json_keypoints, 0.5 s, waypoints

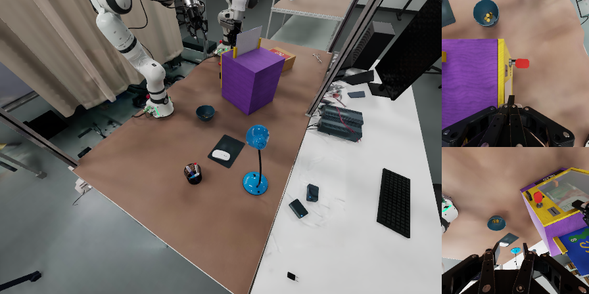R 163 -178 427, 51 -29 -81, 69 70 19, 50. L 302 -9 335, -6 -14 -99, -93 36 1, 0. Camera 856 -1144 861, -29 51 -81, 87 49 -1
{"right": {"points": [100.9, -143.5, 523.5, 138.6, -202.7, 420.1, 186.6, -153.8, 433.1]}, "left": {"points": [309.3, 7.8, 454.0, 292.5, -5.3, 335.5, 311.4, -12.7, 335.4]}}

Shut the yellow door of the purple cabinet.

{"right": {"points": [115.9, -120.9, 492.1, 175.2, -182.3, 400.7, 200.9, -116.6, 400.6]}, "left": {"points": [311.7, 7.8, 455.1, 295.5, -5.9, 336.6, 314.1, -13.1, 336.5]}}
